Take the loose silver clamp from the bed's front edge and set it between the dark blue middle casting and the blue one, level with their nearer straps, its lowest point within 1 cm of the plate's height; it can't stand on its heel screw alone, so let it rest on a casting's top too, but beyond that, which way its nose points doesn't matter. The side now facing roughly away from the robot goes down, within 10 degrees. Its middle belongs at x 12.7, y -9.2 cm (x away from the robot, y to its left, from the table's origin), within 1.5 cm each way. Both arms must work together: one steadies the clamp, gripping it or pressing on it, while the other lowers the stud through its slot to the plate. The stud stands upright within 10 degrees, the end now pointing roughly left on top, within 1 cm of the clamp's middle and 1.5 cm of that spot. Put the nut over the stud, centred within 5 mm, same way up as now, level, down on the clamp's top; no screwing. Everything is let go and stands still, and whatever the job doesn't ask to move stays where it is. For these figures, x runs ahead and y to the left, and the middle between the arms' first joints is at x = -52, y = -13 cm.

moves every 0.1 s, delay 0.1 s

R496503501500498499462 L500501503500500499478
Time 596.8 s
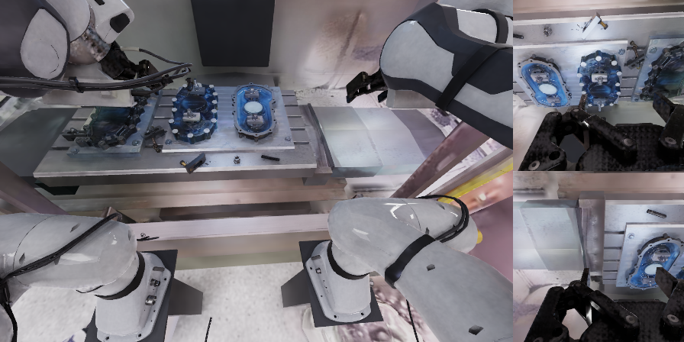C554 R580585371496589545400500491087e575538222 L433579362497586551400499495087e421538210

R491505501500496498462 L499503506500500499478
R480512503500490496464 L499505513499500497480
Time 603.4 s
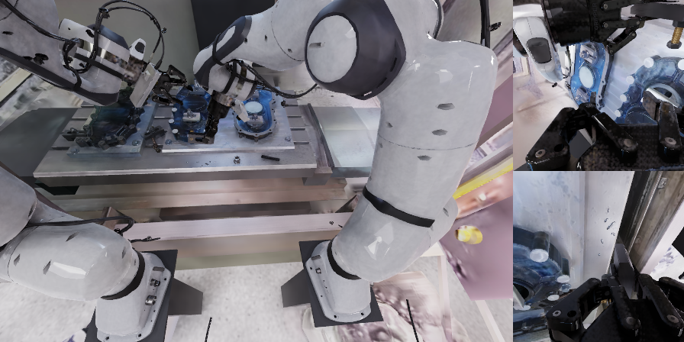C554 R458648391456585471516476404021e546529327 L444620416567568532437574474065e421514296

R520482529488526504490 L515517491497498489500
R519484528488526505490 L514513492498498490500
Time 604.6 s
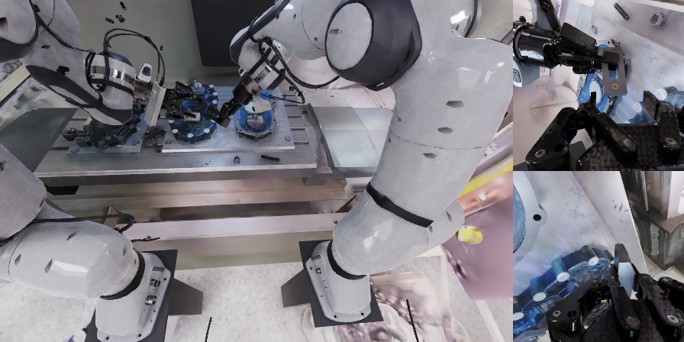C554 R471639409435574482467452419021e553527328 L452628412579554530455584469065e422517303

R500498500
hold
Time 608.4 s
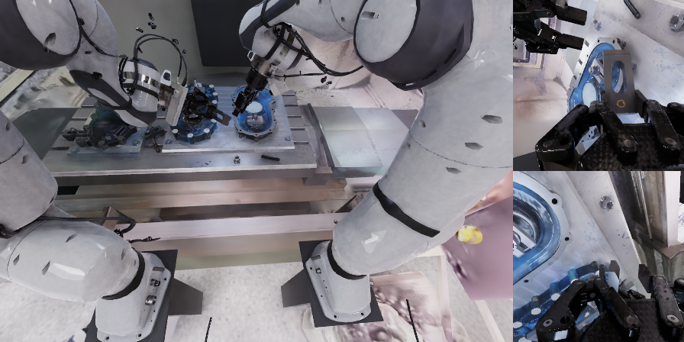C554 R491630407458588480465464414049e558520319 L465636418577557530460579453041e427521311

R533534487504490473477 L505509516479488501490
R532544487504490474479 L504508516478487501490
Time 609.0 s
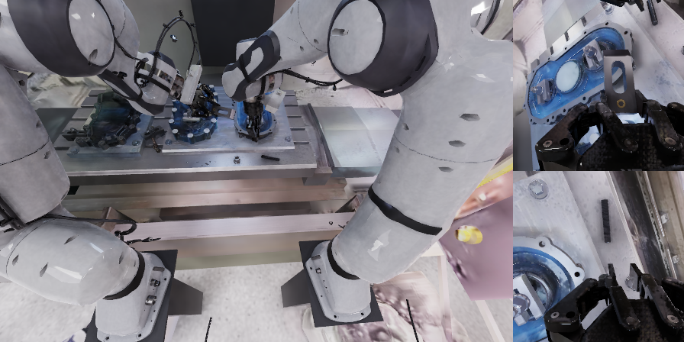C554 R510655398515598484472489405026e550524321 L467641427569569521479547414041e432526318

R518533495504493480500 L503508516478488501490
R513520499503496487500 L504507516479488501490
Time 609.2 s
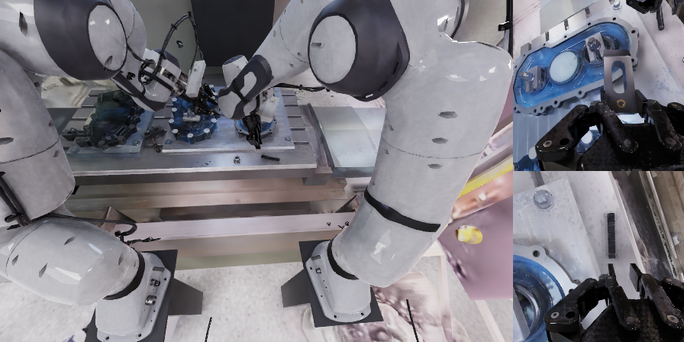C554 R513663396532594488477496403026e545528324 L468643430567572517488532406041e433528321

R507512501502498492500 L503507516479488501490
R503503502501499497500 L503507513483490501490
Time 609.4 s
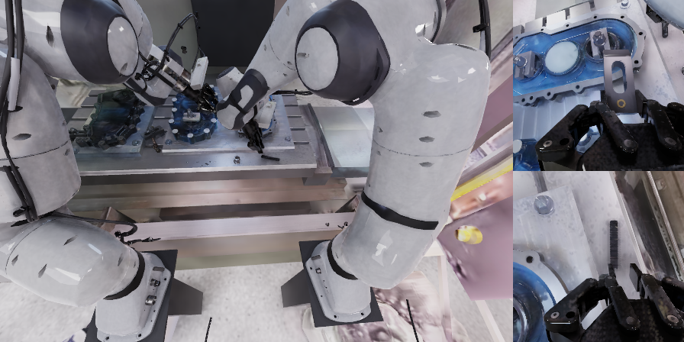C554 R516667395540591491479499402026e542530325 L469644433565575511497517402041e435532325

R502500501 L502506511486493501490
L501503507492496500490
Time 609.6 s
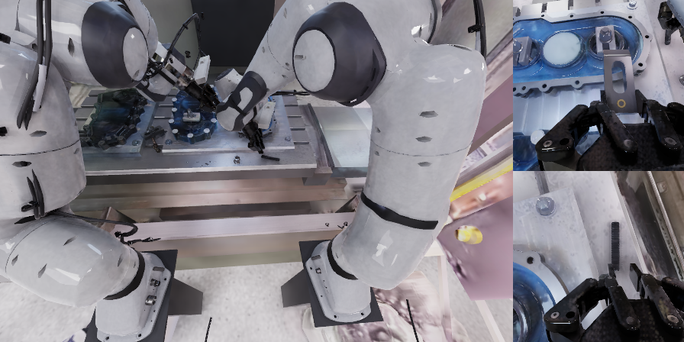C554 R516667395541591491480499402026e541530325 L470646435564576507504506400041e436535328

L501501504496498500490
hold
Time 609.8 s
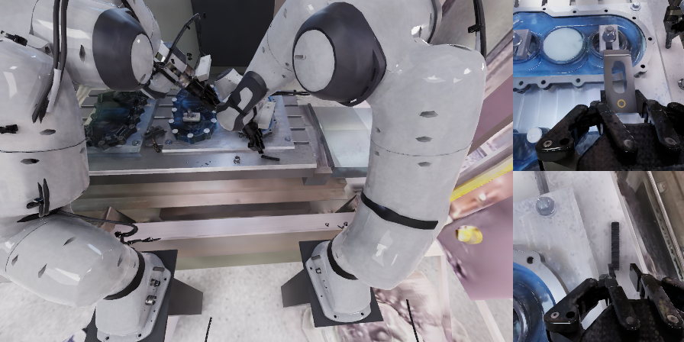C554 R516667395541591491480499402026e541530325 L470646436564576505506501400041e436536329

hold
hold
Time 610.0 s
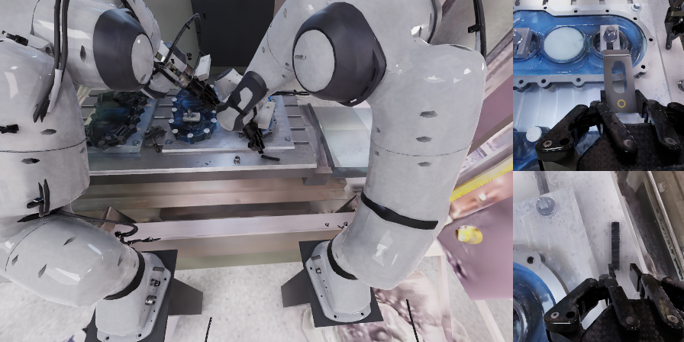C554 R516667395541591491480500402026e541530325 L470646436564576505507500400041e436536330

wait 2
R501505501 L500514501
R502510501500501500500 L501525501
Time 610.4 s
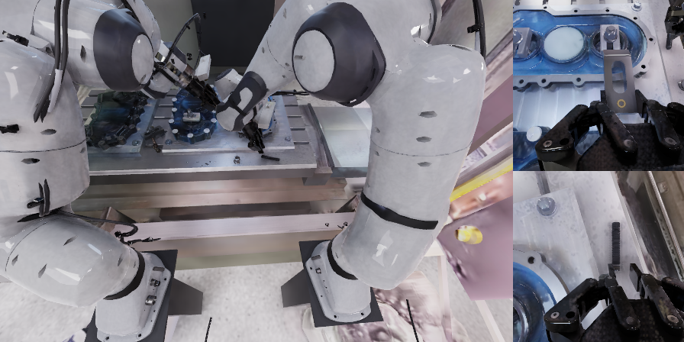C554 R516667395542591491480500402026e541530325 L470647436564577504507500400041e436537330

R502509501 L501522501
R502509501 L501515502
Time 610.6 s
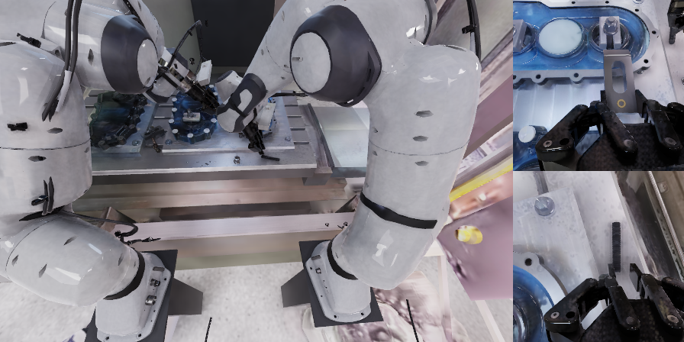C554 R517669396542590491479500402026e541531326 L470653436564577504507499400041e437539332

R502509501500501501500 L500509501
R502512501 L500515500
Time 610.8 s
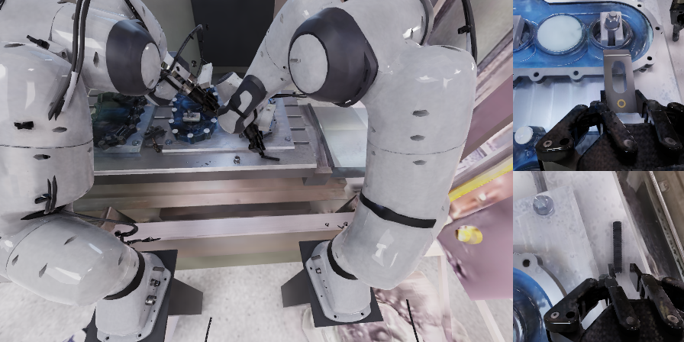C554 R517670396542590491479500402026e540532327 L470655437564577504507500400041e437540333

R501511501 L501515500
R500507500500501500500 L501507502
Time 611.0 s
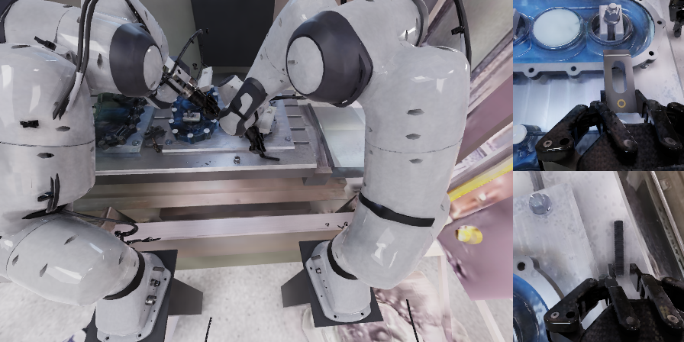C554 R518673396541591490478500402026e540533328 L470658436564577504507500400041e437542334

R500506500 L500502501
R501508500 L499503501
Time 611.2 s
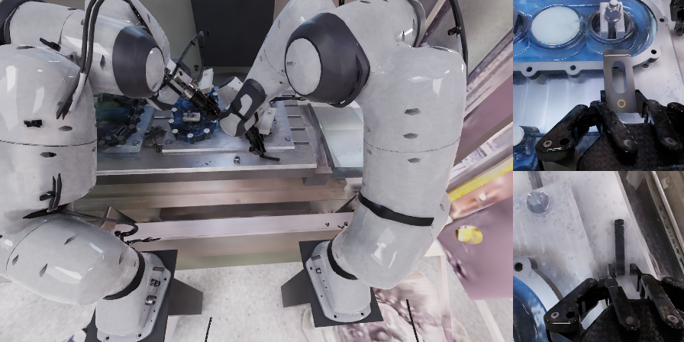C554 R518674396542590490478500403026e539534328 L470660437564577504507500400041e437543335

R500508501 L501504500
R500508501 L501504500
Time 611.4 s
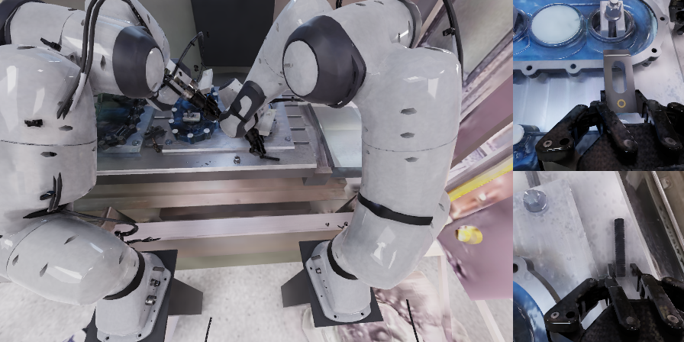C554 R518676396542590490477499403026e539535329 L470660436564577504507500400041e437543335

R500507501501501501500 L500503501
R501504501501501501473 L500502501
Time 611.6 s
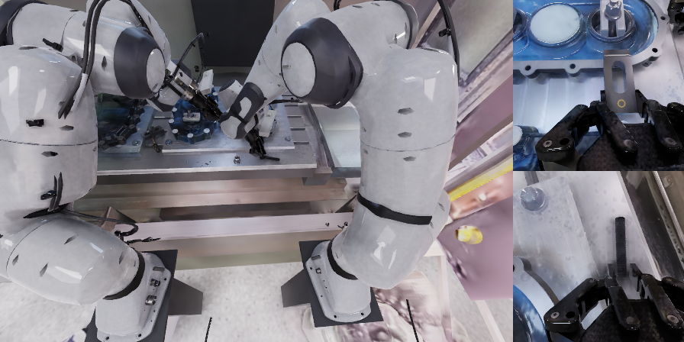C554 R518677396542590490477500403026e539535330 L470661436564577504507500400041e437543335

R500503501500500501473 L500502500
R500502501500499501475 L500502500
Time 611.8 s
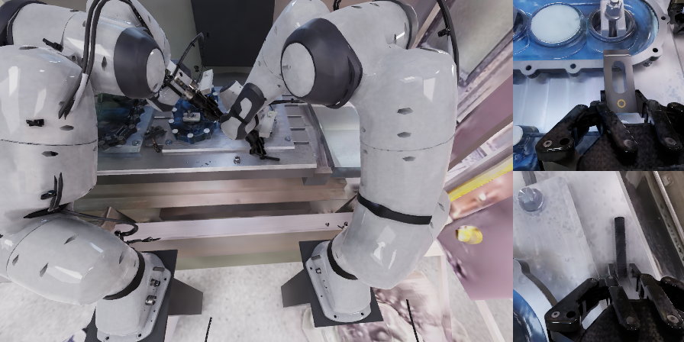C554 R518678396541590490476500403020e539535330 L470661437564577504507500400041e437543335

R499502500500500500485 L500502500
R499501500500500501486 L500502500
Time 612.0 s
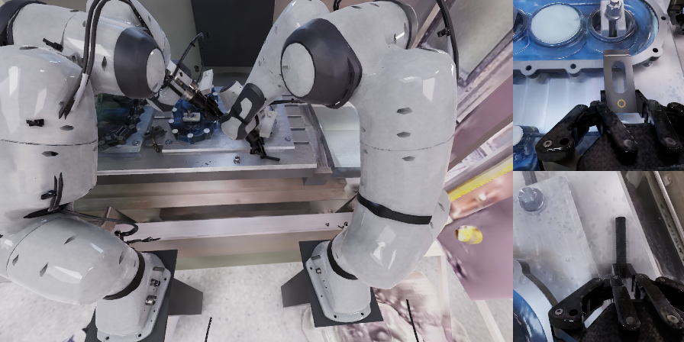C554 R519678396541590490476500403014e539535330 L470661437564577504507500400041e437543335

R499501500500500501486 L500502500
R499501500500500501486 L500502500
L500502500
L500502500
L500502500
R499492500 L500502500
R500483500 L500502500
R496468504500499507490 L499502499
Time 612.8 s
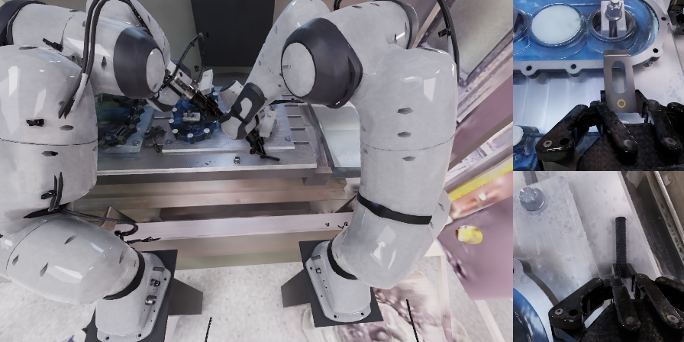C554 R518677396541591490477500403014e539534329 L470661437564576505507500400041e437543335

R494460506500498513490 L499502499
R490464510501497522490 L499502499
